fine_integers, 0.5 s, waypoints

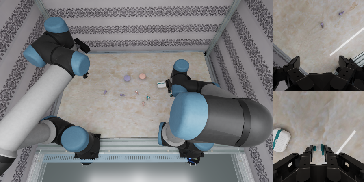R 330 -226 61, -1 0 -100, -83 -56 1, 24. L 328 311 306, -2 2 -100, -66 -75 0, 85. Camera -155 -2 951, 49 1 -87, 0 -100 -2
33040,-22627,6100,27714,-14680,-59,2350,32774,31071,30583,-29243,11059,468,8494

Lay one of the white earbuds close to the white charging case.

37553,-18261,6158,31302,-1854,-54,40,32766,31074,30571,-29242,11059,473,8493
